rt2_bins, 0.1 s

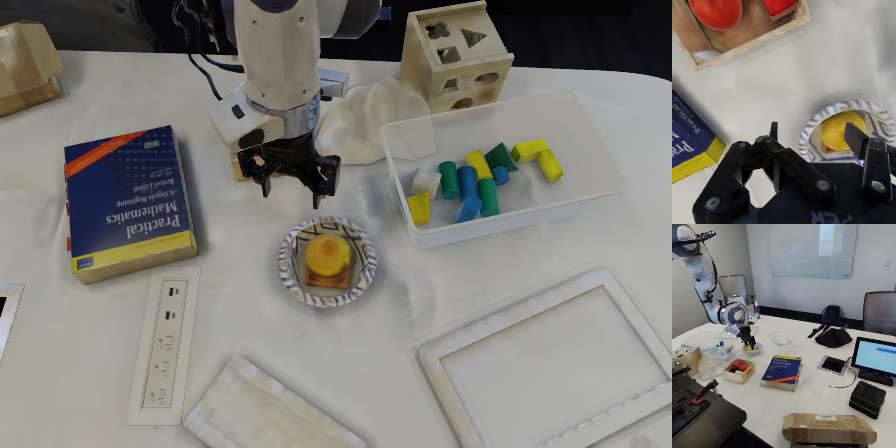R 603 70 94, 11 -3 -99, 25 97 0, 74. Camera 986 145 749, -46 -1 -89, -1 100 -1

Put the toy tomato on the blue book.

0 113 120 128 127 132 122 38
